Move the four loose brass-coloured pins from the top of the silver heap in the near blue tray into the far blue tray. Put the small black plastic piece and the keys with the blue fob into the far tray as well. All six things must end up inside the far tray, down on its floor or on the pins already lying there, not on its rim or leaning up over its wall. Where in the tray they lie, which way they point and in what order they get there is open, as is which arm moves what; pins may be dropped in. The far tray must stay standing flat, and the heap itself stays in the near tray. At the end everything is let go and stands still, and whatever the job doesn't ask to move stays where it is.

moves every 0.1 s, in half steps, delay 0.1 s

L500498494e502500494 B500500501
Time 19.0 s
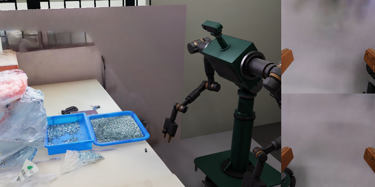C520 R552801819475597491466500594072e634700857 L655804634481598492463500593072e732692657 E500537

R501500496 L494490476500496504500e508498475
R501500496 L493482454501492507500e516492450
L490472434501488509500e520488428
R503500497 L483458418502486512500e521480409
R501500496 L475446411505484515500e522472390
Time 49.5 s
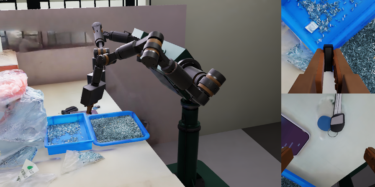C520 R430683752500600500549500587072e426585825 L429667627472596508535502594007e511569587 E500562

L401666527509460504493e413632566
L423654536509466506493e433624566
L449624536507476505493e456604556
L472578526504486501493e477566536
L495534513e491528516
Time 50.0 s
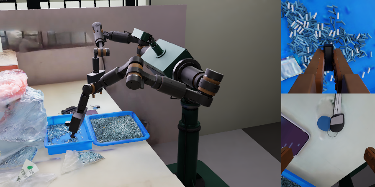C520 R430683752500600500549500587072e426585825 L409701635466594506508496600007e495594600 E500562

L499508504
hold
hold
hold
L500500500500500500515
L500500500500500500515
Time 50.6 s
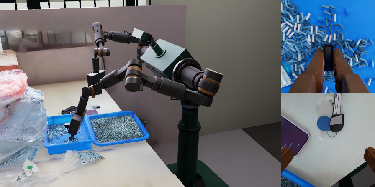C520 R430683752500600500549500587072e427585825 L409701636466594506508496600012e494597602 E500562

L500502500500500500510
hold
hold
hold
L506480502
L509458504
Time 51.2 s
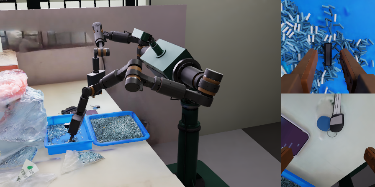C520 R430683752500600500549500587072e427585825 L410700636466594506508497600021e494595601 E500562

L530444512496516494500
L552438521492530488500
L562442523493532486500
L565446526493534486500
L563452525493534486500
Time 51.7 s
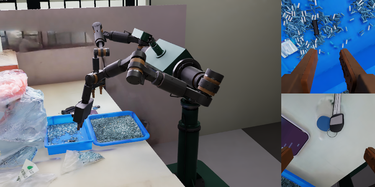C520 R430683752500600500549500587072e427585825 L423685641478597507532501595021e498585599 E500562

L559456524493532486500
L531476515496518494500
L505494504
hold
hold
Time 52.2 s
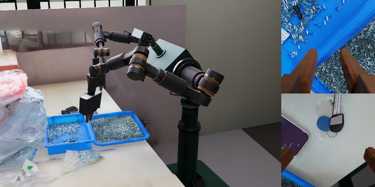C520 R430683752500600500549500587072e427585825 L432680644485599506546501589021e499582598 E500562

hold
L520516510499504497500e498506499
L568548529494518489500e493516501
L619576552490532481500e488528504
L640580558490540481500e486534503
L636566552494538483500e488532504
L592538533498526488500e493520501
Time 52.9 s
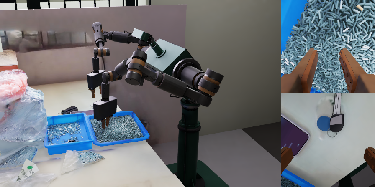C520 R430683752500600500549500587072e426585825 L460696655499600501568500573021e498586598 E500562

L536514512500510496500e497508501
L506504502
hold
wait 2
L500502500500502500493
L498504499499504502493
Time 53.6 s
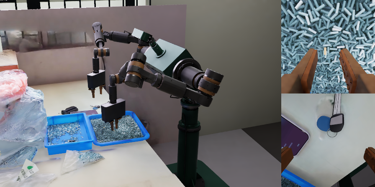C520 R430683752500600500549500587072e426585825 L464698657501600501572499570018e497588598 E500562

L498504499499506502500
L501504498
L499504497500504500500
L499504497500506500500
L498506499500506500500
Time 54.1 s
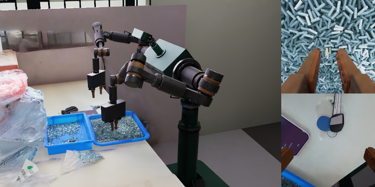C520 R430683752500600500549500587072e426585825 L464699656500600500575500566015e497589598 E500562

L498504499
L501504498
L500506500
L500506500
L500506500
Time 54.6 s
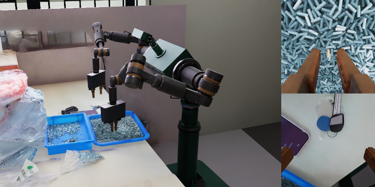C520 R430683752500600500549500587072e426585825 L464700656500600500576500565015e496590598 E500562

L500506500
L500506500
L501506498
L500504500
L500500500
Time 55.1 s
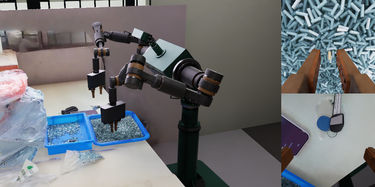C520 R430683752500600500549500587072e426585825 L464701656500600500576499565015e496590598 E500562

hold
L500500500
L502498501
hold
L500500500500500500485
L500500500500500500485
L500500500500500500494
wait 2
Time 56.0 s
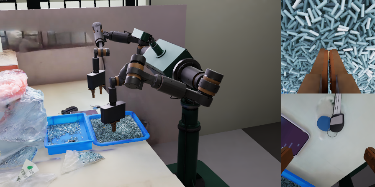C520 R430683752500600500549500587072e426585825 L464700656500600500576500565001e497589597 E500562

hold
L492480499
L484460498
L457446494506488511500
L435436491511476522500
L426436485512474524500
L422438484512476524500
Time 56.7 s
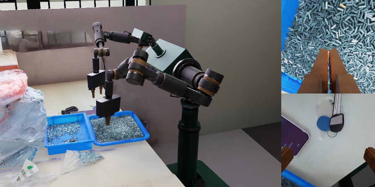C520 R430683752500600500549500587072e426585825 L451686654488599506566504575001e500583594 E500562

L428444486512474524500
L434450488512474524500
L462472491507486514500
L493494497
hold
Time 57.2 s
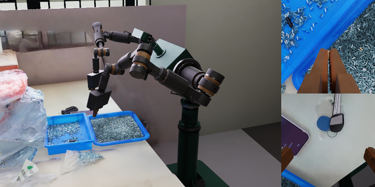C520 R430683752500600500549500587072e426585825 L438676652471595511551506586001e503578591 E500562

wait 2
L477514499501494503500e491512505
L419548491509480510500e474546517
L367584481514470519500e459580527
L352602471513468522500e454602533
L377598472511474520500e463600533
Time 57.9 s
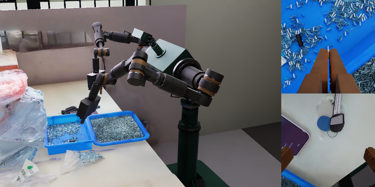C520 R430683752500600500549500587072e426585825 L413691648456589511533504594001e498588594 E500562

L428568482506486511500e478568523
L475530492500496504500e491528512
L496508500
hold
hold
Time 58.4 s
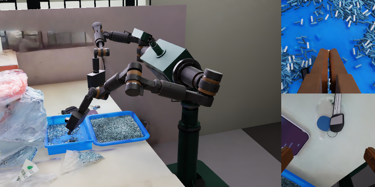C520 R430683752500600500549500587072e426585825 L403699645451587510527504596001e494599598 E500562

hold
hold
L500500500500500500514
L500498500500500500514
L504474495501500498508
L507450492
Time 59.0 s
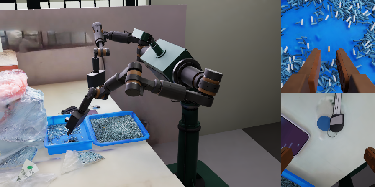C520 R430683752500600500549500587072e426585825 L404697646452587511528503596014e495596596 E500562

L529432477
L549424457
L557426443
L565432440
L566436438
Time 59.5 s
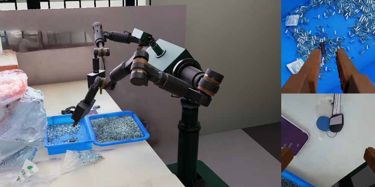C520 R430683752500600500550500587072e427586825 L417680635452587511528503596014e504580584 E500562

L566436438
L566436438
L568436439
L561440445
L558444448
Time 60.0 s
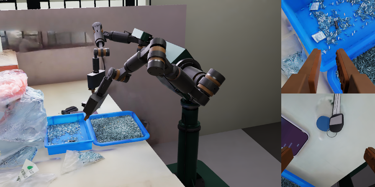C520 R430683752500600500549500587072e427586825 L435664620452587511528503596014e519566569 E500562

L532468470
L505490493
hold
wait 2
R490538504500508500500e493512495
R473610519500518500500e483538489
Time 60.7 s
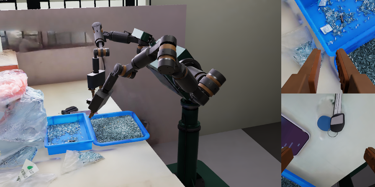C520 R429686752500600499551501586072e426587824 L439660615451587510526503596014e527563562 E500562

R477622532503516499500e483544489
R495564524503508497500e491522494
R501514507
hold
hold
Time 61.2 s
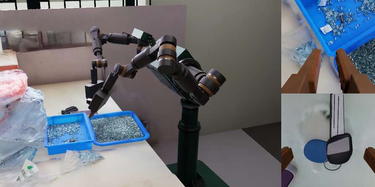C520 R426702756500600500558500582072e423592822 L439660615451587510526503596014e527563562 E500562

hold
R500502500
R500504500
R500506500499502502500
R500506500499504502500
R500504500
R497504501500502500500
R499506502500504500500
R500506500
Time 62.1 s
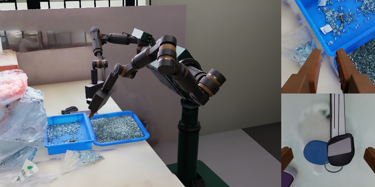C520 R426704756499600500560500580072e423593822 L439660615451587510526503596014e527563562 E500562

R500504500500502500500
R500504500
R499506502500504500500
R499504502
R500504500
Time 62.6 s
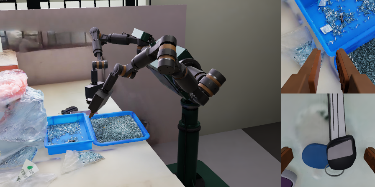C520 R426705756499600500562501579072e423593822 L439660615451587510526503596014e527563562 E500562

R500504500
R500504500
R500506500
R500506500
R500506500
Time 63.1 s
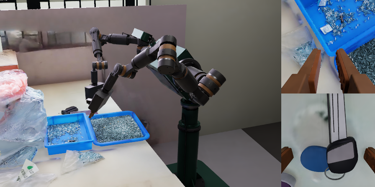C520 R426706756499600500562501578072e423594822 L439660615451587510526503596014e527563562 E500562

R500504500
R500504500
R499506502
R500500500
R500500500
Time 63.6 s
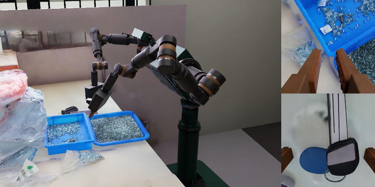C520 R426706756499600499562501578072e423594822 L439660615451587511527503596014e527563563 E500562

R499502502
R500498500
hold
R500500500500500500460
R500502500500500500460
R500502500500500500460
R500502500500500500460
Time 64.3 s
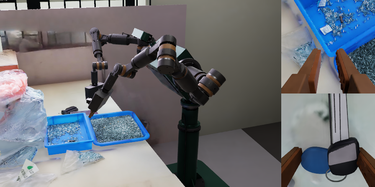C520 R426706756499600499562501578051e423594822 L439660615451587511527503596014e526563563 E500562

R502502501500500500460
R502502501500500500460
R499476493
R495452485
R484434453
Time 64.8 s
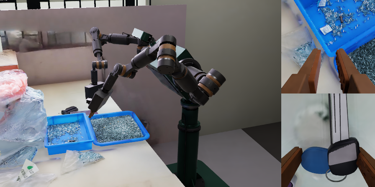C520 R425702755500600500563500578051e423592820 L439660615451587511527503596014e526563563 E500562

R478430426497500503490
R472432409494498504490
R472436407
R473438405496500505490e500454418
R471440406496500505490e508448419
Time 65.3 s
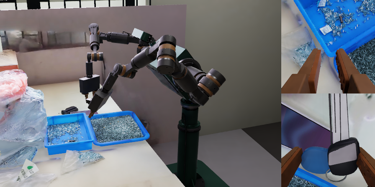C520 R419684733498600497563504578051e422584807 L439660615451587511527503596014e526563563 E500562

R472438409498498506490
R473438405496500505490
R473440405
R472440407497498503490e525458415
R473438405496498505490e533452412
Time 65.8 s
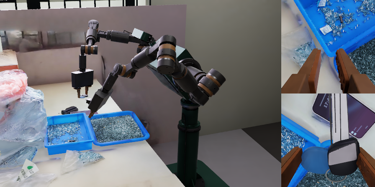C520 R412667708496600494562507578051e425576786 L439660615451587511527503596014e526563563 E500562

R470436408496500505490
R477444413497500503490
R479448418497500503490e534480421
R489470452e528478451
R494490487
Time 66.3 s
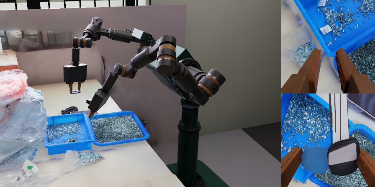C520 R406653687492599490561512578051e431571768 L439660615451587511527503596014e526563563 E500562

hold
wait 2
R491528490e496514488
R476600462499504502490e486554455
R469674438497504503490e479598425
R480710432497500503490e483622413
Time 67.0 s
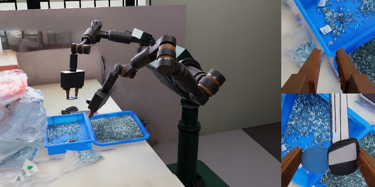C520 R401673680490599489563515576051e431578759 L439660615451587511527503596014e526563563 E500562

R497690443499496504490e494614422
R508630462499496502490e500580451
R507554488e501532481
R501510498
hold
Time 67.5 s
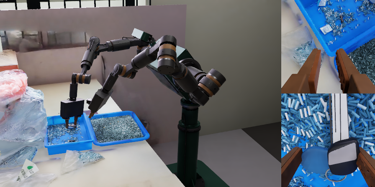C520 R401701671489599488561517577051e429597746 L439660615452587511526503596014e527563563 E500562

hold
hold
R500500500500500500515
R500500500500500500515
R500500500500500500512
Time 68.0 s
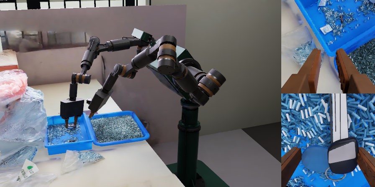C520 R401701671489599488561517577065e429597746 L439660615452587511526503596014e527563562 E500562

hold
hold
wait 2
R504476500
R511454500
R535440503501502498500
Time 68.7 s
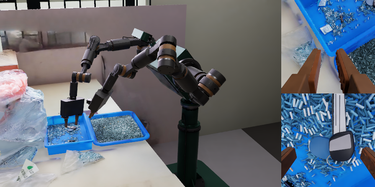C520 R402696671489599488561517578065e431593747 L439660615452587511526503596014e527563562 E500562

R557430508505504493500
R570432509507504492500
R572434508507504494500e532436496
R571444507507504494500e535442494
R565446509507504494500
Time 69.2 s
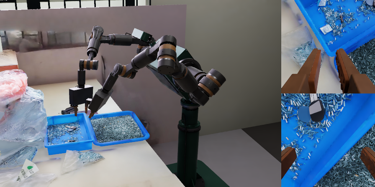C520 R420679674495600494566508575065e435580748 L439660615452587511526503596014e527563562 E500562

R537468504
R507492499
hold
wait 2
R518514499e506502491
R566546492503500499500e519500473
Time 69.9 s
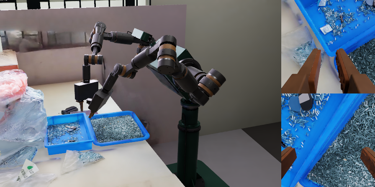C520 R426676674496600495566506575065e440575746 L439660615452587511527503596014e527563563 E500562

R619580498503500497500e534500453
R640596517504502495500e542500448
R628590536509502495500e543500452
R584558532508500497500e530502467
R535520514e512500487
